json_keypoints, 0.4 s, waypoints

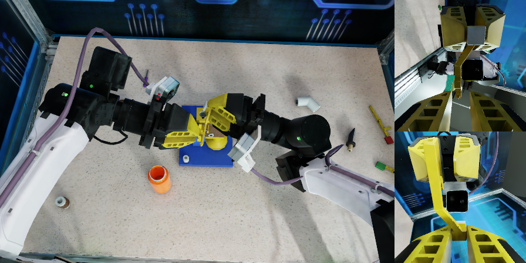R 330 13 309, 17 95 28, 12 -30 95, 14. L 269 50 314, -15 -95 -27, 12 -29 95, 18. Camera 34 34 826, 43 1 -90, 4 -100 1
{"right": {"points": [309.5, -100.7, 275.9, 328.2, 17.8, 293.0, 332.3, 7.6, 325.3]}, "left": {"points": [286.5, 163.7, 346.8, 270.7, 44.1, 332.0, 266.3, 55.1, 296.1]}}

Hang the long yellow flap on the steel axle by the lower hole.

{"right": {"points": [309.2, -100.8, 276.4, 328.4, 15.6, 300.6, 330.8, 9.5, 319.5]}, "left": {"points": [288.5, 193.9, 351.7, 270.4, 74.5, 338.4, 265.6, 85.6, 301.5]}}
